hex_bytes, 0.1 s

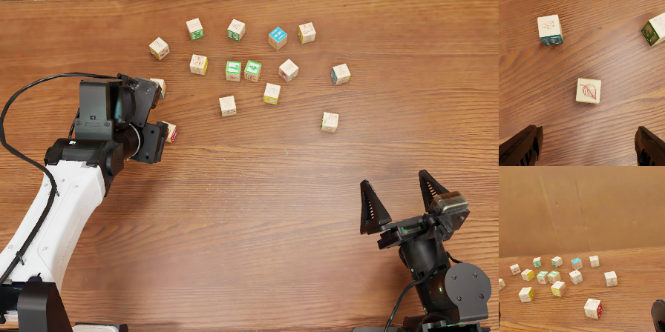R 225 696 219, -26 0 96, 94 20 26, 97. L -180 779 346, 16 82 55, 96 0 -28, 56. Camera 909, 0 94 33, 100 0 0

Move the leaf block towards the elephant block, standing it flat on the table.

8008008008008008000008077EE88E7E776581E6BF
